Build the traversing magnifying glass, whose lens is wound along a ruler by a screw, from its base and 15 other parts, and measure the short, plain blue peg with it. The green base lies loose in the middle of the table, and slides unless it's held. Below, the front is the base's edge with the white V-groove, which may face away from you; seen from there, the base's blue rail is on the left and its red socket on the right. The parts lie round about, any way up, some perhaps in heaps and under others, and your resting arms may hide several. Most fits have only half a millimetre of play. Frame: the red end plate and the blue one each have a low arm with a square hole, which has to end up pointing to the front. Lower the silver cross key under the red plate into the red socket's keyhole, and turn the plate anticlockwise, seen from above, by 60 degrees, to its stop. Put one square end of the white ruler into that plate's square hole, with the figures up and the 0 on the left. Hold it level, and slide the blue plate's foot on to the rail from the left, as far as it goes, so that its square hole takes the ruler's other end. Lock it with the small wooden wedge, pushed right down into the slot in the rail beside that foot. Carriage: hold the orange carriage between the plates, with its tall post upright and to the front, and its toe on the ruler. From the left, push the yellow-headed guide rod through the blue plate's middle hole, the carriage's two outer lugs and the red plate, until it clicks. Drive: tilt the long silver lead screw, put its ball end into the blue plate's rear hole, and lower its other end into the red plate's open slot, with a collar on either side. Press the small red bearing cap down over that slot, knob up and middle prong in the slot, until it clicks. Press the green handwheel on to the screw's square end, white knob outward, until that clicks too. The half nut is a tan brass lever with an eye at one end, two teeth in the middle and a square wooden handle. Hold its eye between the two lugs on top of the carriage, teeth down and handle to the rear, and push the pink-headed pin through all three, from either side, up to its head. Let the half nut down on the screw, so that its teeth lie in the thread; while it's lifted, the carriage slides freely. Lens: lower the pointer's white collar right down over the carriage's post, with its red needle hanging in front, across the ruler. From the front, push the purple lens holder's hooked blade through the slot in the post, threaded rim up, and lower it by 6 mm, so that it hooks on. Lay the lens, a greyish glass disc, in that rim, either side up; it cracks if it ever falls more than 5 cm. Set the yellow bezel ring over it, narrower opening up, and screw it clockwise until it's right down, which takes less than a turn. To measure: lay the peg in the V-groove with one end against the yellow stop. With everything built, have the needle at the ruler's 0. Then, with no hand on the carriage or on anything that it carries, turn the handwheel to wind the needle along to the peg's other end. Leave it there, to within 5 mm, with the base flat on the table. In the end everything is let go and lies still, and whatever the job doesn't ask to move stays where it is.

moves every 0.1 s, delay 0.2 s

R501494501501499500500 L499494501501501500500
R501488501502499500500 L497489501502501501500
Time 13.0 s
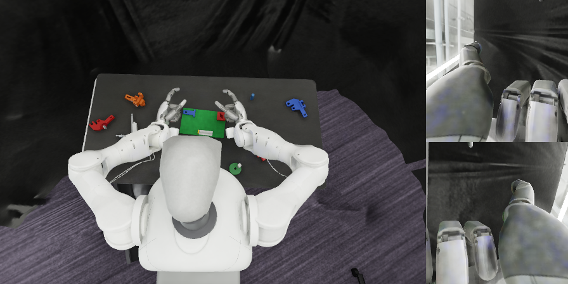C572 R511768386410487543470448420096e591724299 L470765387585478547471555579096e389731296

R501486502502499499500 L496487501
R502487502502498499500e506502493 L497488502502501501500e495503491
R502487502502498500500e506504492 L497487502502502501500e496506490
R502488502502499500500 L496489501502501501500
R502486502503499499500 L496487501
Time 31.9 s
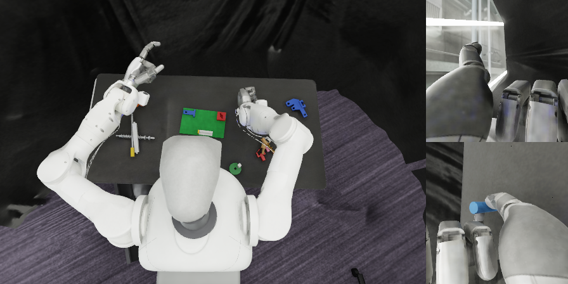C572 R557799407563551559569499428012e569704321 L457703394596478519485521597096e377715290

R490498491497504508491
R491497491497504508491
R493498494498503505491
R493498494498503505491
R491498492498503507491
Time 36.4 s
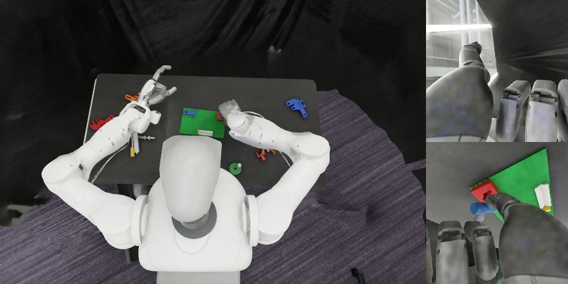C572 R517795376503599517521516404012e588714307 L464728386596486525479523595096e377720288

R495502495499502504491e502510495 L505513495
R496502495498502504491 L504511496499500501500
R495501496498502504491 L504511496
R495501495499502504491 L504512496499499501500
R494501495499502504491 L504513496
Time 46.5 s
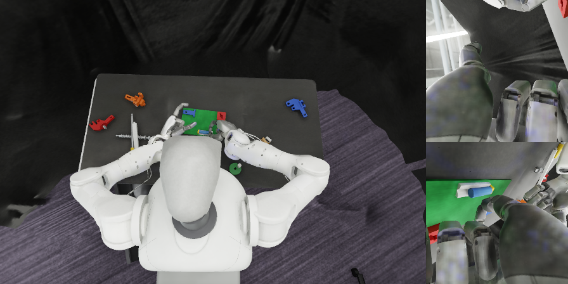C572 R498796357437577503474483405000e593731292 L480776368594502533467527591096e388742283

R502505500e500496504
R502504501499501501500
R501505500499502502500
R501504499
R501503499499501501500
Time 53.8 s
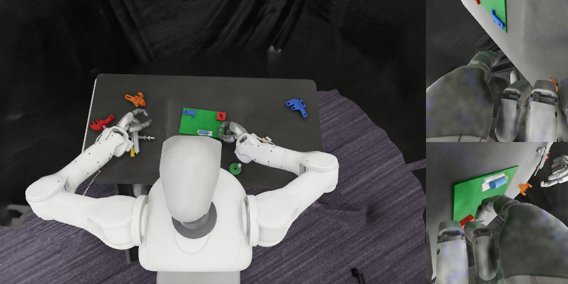C572 R511798358426567510465475410000e598721294 L427787370576558529447531579035e369717270

R511493504501503503500 L487502500497499504500
R512493504501503503500 L486502500498500504500
R512493504500503503500 L486502500498500504500
R512493504500503503500 L486502500498499504500
R511493504501502503500 L486502500498499503500
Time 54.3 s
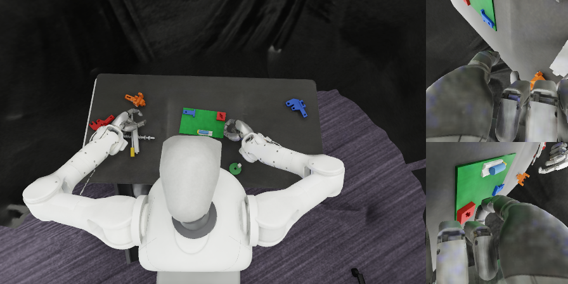C572 R517794360423562515462474411000e601719290 L420788370572564527444530577035e368715269

R511493503501502503500 L486502500497500503500
R510494503501503503500 L488502500498500503500
R511494504501503503500 L488502500498499504500
R511493504501503503500 L487502499497499504500
R511493504501502503500 L486502500498500503500
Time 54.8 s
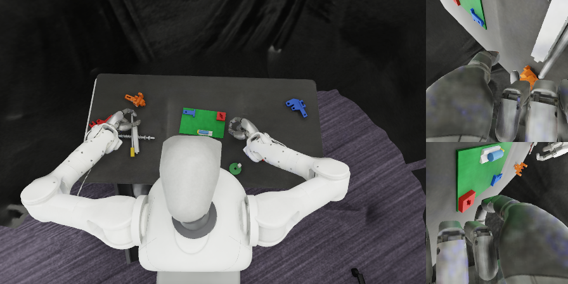C572 R522790362420557520460474412000e604717286 L413789371568569525442529576035e368714269

R512493504501502504500 L486502500498500504500
R512493504500503504500 L487502500498500504500
R512493504500503503500 L486502500498499504500
R511492504501503503500 L486502500497499504500
R510493503501503503500 L487502500497500503500
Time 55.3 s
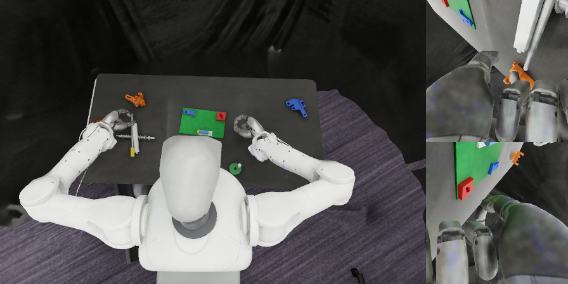C572 R528786364418552524458473413000e606715283 L406791371562575523439528574035e367713268

R510494503501503503500 L488502500498500503500
R511493504501503503500 L487502500498499503500
R512493504501502503500 L486502500498499504500
R512493504501502503500 L486502500498500504500
R512493504501503503500 L486502500498500503500
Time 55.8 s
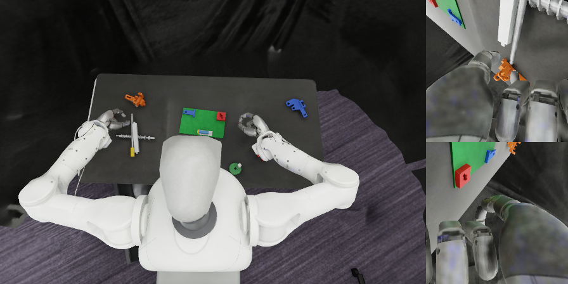C572 R534782366416546529456473415000e608713280 L399792371557580520436527572035e367713268

R512493504501503503500 L487502500498499503500
R512493504500503503500 L487502500497499504500
R510493504500503503500 L488502500497500504500
R510493504501503503500 L488501501498500503500
R511493504501503503500 L487502500498500503500
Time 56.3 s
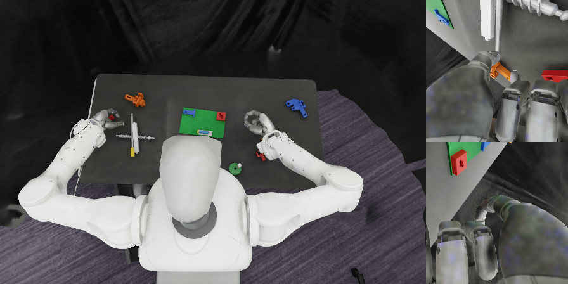C572 R540777368415541533453472416000e609711277 L392794371551584517434526571035e367713269

R512493504501503503500 L487502500498500504500
R512493504501503504500 L487502500498499504500
R512493504501502504500 L487502500498499503500
R512493504501502503500 L487502500497500504500
R511493504501503503500 L487502500497500504500
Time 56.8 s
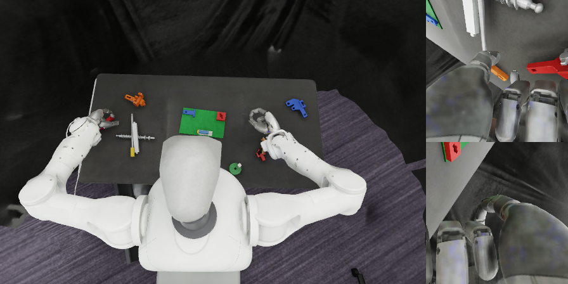C572 R546773370414535538452471418000e610710275 L385795371545588514432524569035e368713270

R510494504501503503500 L488502500498499503500
R510495504500503503500 L489502500498499503500
R509495503500502502500 L490502500498500503500
R508495503501502502500 L492502500
R508495503501502502500 L493501500499500502500
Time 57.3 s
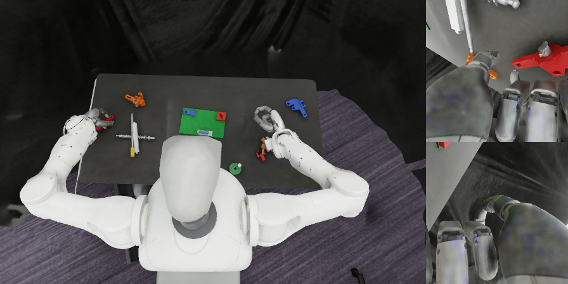C572 R551770371414530542450469419000e611708273 L378796371539591511430522568035e368713271

R507496502500502502500 L493501500
R506497502 L493501500499500502500
R506497502500502502500 L494501500498500502500
R506497502 L495501500
R505498502501501501500 L495501500499500501500
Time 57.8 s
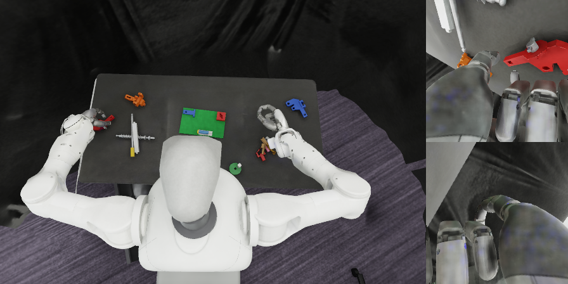C572 R554767372414527544449469420000e611707272 L374797372536593509429521567035e368713272

R504498502 L496501500
R503498501500502501500 L497500500500500501500
R504498501 L497500500499500502500
R504499502500501501500 L496500500
R504499502 L497501500
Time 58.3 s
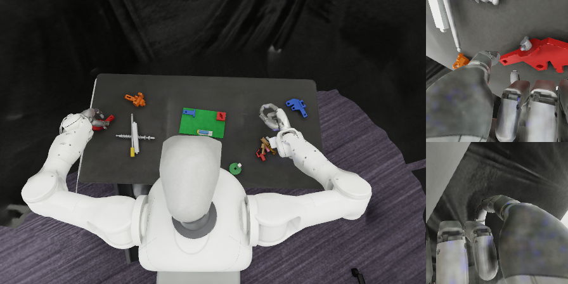C572 R556766373415525546448469420000e612707272 L372797372534594508429520567035e369714272

R503499501500501501500 L497501500
R503498501 L497501500499500501500
R503498501500501501500 L497500500
R503499501500501502500 L497500500
R503499501 L497500500500499501500
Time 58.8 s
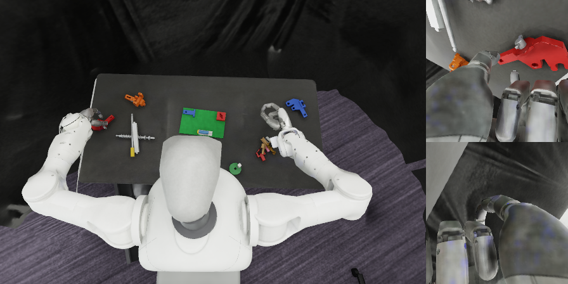C572 R558765374415524546448468421000e612707271 L370798372533594507428520567035e369714273

R503499501500502501500 L497501500
R504498502 L497501500499500501500
R503499501 L497501500
R502500501
hold
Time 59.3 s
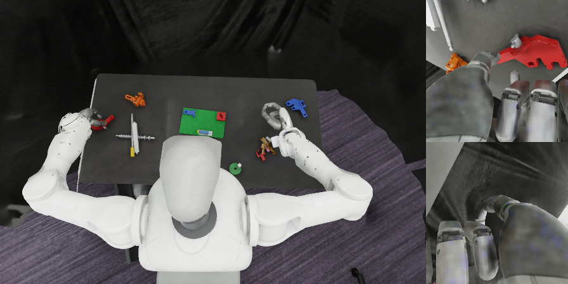C572 R559764374415522548448468421000e612706271 L368798372531595506427519566035e369714273

hold
hold
L501503500
L502507501
L502508501
L502507501
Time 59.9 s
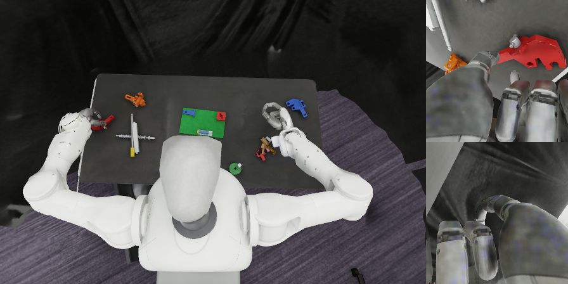C572 R559764374415522548447467422000e612706271 L368799372531595506427520566035e369714274

L502506501
L501504500
L500504500
L501505501
L502505501
